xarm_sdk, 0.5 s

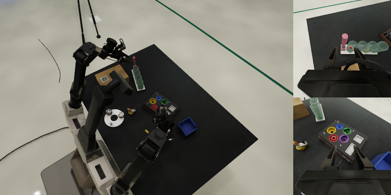R 399 -122 105, 55 70 -46, 79 -61 1, 55. L 456 390 160, 78 -29 -55, -33 -94 2, 55. Camera 47 -473 1038, 30 46 -84, 83 -56 -1
right.set_servo_cartesian([399.2, -121.8, 105.3, 178.8, -62.5, 53.4])
right.set_gripper_position(462)
left.set_servo_cartesian([455.9, 390.0, 159.9, 178.4, -56.7, -18.2])
left.set_gripper_position(462)

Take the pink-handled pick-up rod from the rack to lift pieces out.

right.set_servo_cartesian([399.2, -121.7, 105.2, 179.0, -62.5, 53.2])
right.set_gripper_position(452)
left.set_servo_cartesian([468.4, 387.8, 157.2, 178.9, -56.6, -18.4])
left.set_gripper_position(466)
